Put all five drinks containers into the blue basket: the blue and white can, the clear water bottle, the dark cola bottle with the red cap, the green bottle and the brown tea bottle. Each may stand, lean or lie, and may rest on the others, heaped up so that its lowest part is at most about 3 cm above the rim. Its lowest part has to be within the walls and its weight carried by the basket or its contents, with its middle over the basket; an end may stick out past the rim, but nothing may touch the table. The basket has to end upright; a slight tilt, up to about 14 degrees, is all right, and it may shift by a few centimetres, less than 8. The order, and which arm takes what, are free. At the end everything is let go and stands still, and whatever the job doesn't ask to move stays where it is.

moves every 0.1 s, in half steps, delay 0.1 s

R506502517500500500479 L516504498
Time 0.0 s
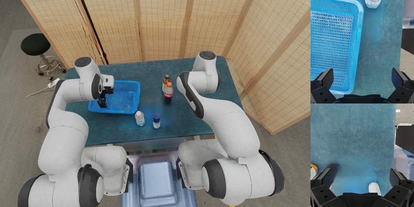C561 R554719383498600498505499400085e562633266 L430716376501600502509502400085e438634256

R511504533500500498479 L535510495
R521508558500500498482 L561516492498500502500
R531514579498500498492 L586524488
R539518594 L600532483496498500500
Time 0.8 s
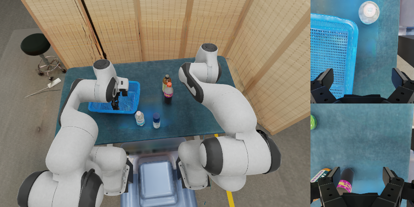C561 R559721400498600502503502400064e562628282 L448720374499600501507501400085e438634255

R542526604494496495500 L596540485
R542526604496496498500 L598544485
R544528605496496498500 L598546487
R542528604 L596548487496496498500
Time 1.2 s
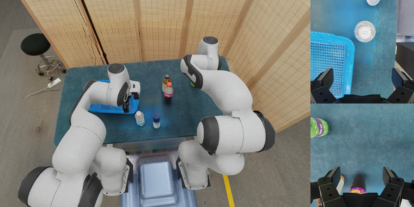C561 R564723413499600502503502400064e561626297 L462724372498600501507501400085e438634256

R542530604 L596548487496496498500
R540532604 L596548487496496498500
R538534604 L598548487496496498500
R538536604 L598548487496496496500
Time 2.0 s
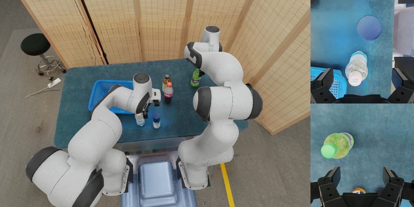C561 R574729439501600501504501400064e562629324 L487735368498600501507501400085e440630265

R518528564 L565532494496496496500
R513522549 L551526495496496496500
R512522543 L547524494494496497500
R510520539 L541522496496496498500
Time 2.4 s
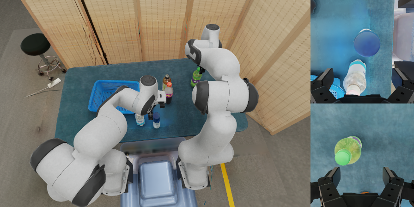C561 R576732446502600501504501400064e562632332 L494739367499600501507502400085e442629269

R509520537 L541522496496496498500
R509518533 L537522495496496498500
R509518529 L533520495496496498500
R508518527 L533520495
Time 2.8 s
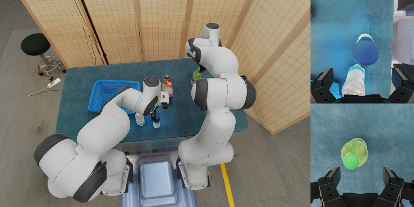C561 R577733450502600501504501400064e563634336 L497741367499600501507501400085e443628272

R508518525 L531518495
R508518525 L531518495
R506516521 L526516496
R505512515 L520512496
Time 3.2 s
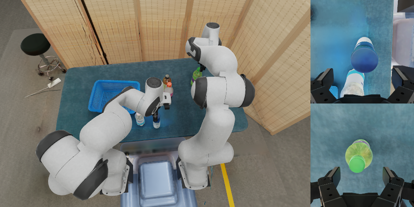C561 R578735453502600501504501400064e563635338 L500742367499600501507501400085e443628274

R501510510 L516510498
R501510506 L514508497
R500508504 L512508497
R500508504 L512508497
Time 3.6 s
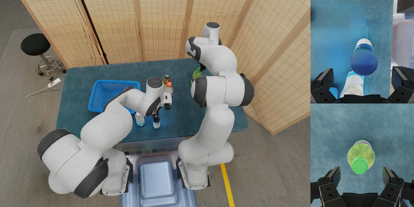C561 R578735454501600501504501400064e563636340 L501742367499600501507501400085e444628275

R502508504 L510508497
R502506502 L508506497
L506504499
hold
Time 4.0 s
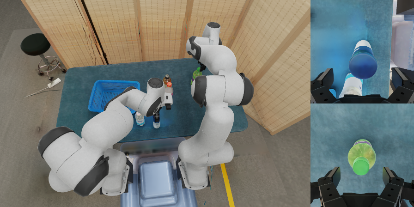C561 R579736454500600500505500400064e563636341 L502743366499600500508500400085e444628277

hold
hold
hold
hold
